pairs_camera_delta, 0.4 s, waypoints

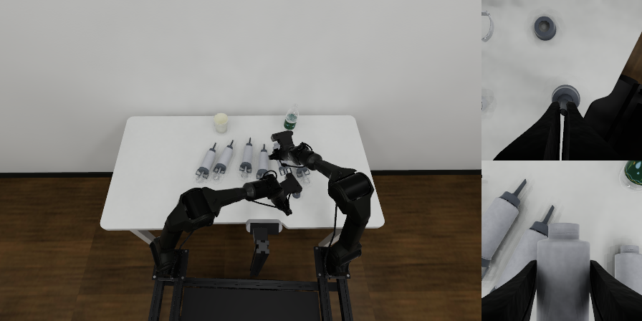R 170 -33 1136, -18 -5 98, 96 -25 16, 43. L 164 163 1026, 30 37 88, 44 76 -47, 5. Camera 1079, 0 -50 -87

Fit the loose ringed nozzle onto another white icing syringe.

R: position x=-12 y=-5 z=-26 rotation rx=+8.6 ry=-5.0 rz=-5.3 grip=-13 | L: position x=-56 y=-24 z=-3 rotation rx=+0.3 ry=-2.4 rz=-5.3 grip=-5
